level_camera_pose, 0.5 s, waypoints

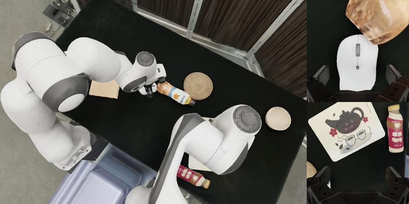R 213 831 104, -2 100 0, -57 -1 -82, 85. L -31 1100 395, -1 100 0, 28 1 -96, 85. Camera 1124, 0 96 28, 100 0 0
R553708276498600500443499418085 L492775349499600500528501404085

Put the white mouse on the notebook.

L493776349500600500526500404085
